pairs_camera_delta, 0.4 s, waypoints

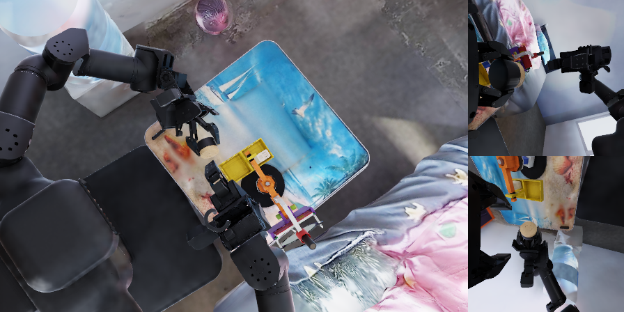R -36 45 1134, -27 -58 77, -55 -56 -62, 77. L -71 -24 1242, 46 89 -5, -84 45 29, 53. Camera 1497, 0 -12 -99

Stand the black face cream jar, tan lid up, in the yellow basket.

R: position x=+0 y=+0 z=+0 grip=+1 | L: position x=+5 y=+12 z=-22 rotation rx=-8.4 ry=+2.6 rz=-1.0 grip=-41
